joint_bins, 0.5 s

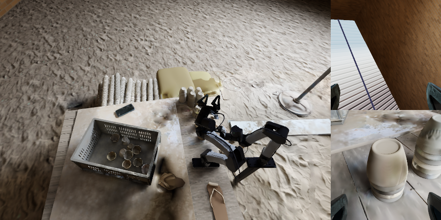R joints 54 98 22 54 -15 -6, 199 134 70, 32 88 -36, 94 -35 -1, 89. L joints 37 53 40 65 58 88, 254 225 466, 77 -48 43, 63 45 -63, 97. Camera -426 542 1255, 59 -2 -81, -2 -100 2

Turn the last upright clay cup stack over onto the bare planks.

128 129 128 128 128 128 234 128 128 128 128 128 128 255
